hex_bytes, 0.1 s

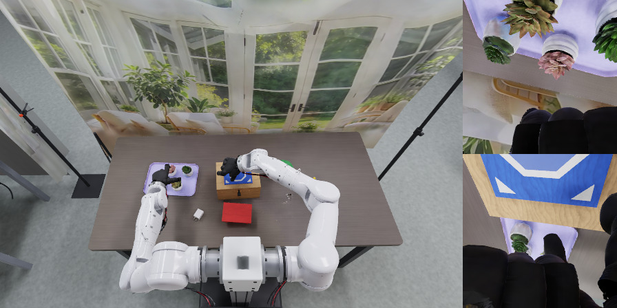R -45 1183 685, -18 94 -28, 82 -1 -57, 45, tips 1 -113 200, 6 -174 196, -2 -123 118, 10 -123 107, 24 -120 99. L -348 1228 705, 52 74 43, -64 1 77, 77, tips -53 92 200, -44 189 201, -28 122 116, -12 121 111, 6 120 103. Camera 1365, -2 82 57, 100 2 0

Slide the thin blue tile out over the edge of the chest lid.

8D582B7B081A84480C92E80F7F17FA80A8107FA8008008008008008008008008007F68037FA8007F580721B800800800800800800800800800800800800800800800
